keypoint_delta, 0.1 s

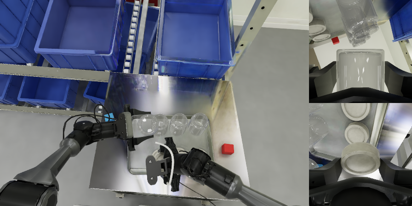R 37 684 133, -32 93 20, 11 25 -96, 72. L -19 652 262, 91 32 25, -13 -37 92, 74. Camera 819, 1 88 48, 100 -1 0

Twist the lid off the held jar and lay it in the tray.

R479515513503505486482491512 L475520500493511495503480523
